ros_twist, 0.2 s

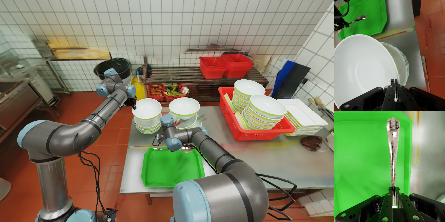R 413 -136 112, -1 -16 -99, 100 0 -1, 8. L 698 158 251, -6 -36 -93, 14 92 -36, 4. Camera -69 -67 975, 71 -3 -71, -3 -100 1

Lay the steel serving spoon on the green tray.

right_twist: {linear: {x: -0.010, y: -0.011, z: -0.042}, angular: {x: -0.02, y: 0.02, z: -0.05}}
right_gripper: {position: 0.000}
left_twist: {linear: {x: 0.003, y: 0.006, z: 0.000}, angular: {x: 0.00, y: 0.00, z: 0.00}}
left_gripper: {position: 0.000}
